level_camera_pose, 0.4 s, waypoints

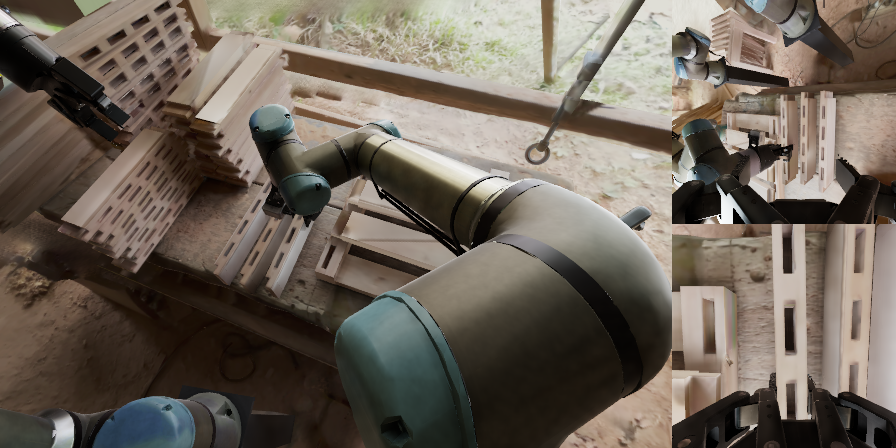R -136 684 429, 0 100 0, -93 0 38, 28. L -399 366 423, 57 79 -23, -73 62 30, 87. Camera 763, -6 86 51, 100 7 0
R466671357500600500407500538028 L400591356557579477427562530087

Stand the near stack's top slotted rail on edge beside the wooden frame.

R466675357500600500407500538000 L400591356557579477427562530088
